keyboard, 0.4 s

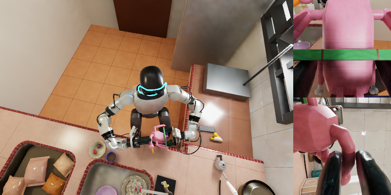R 17 833 128, 98 -17 11, -17 -98 0, 16. L 98 912 156, -99 13 -9, -8 11 99, 71. Camera 1127, 0 90 43, 100 0 0

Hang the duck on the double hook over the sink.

R> w1 x16 L> d1 r1 z2
